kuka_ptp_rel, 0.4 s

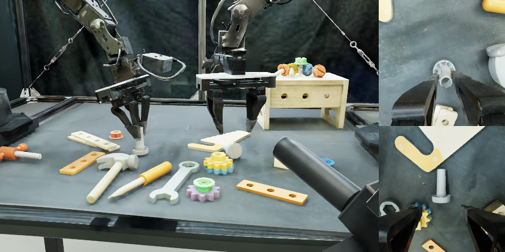R joints 6 9 24 0 55 75, -45 -113 65, 1 1 -100, 38 -92 -1, 52. L joints -5 7 33 -6 30 13, -46 82 49, -9 -33 -94, -97 25 0, 13. Camera -755 -118 270, 95 13 -27, 13 -99 0

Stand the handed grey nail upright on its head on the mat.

R: PTP_REL {A1 0.15, A2 -0.16, A3 0.21, A4 -0.01, A5 -0.30, A6 -0.07}
R: GRIP(52.3)
L: GRIP(42.4)
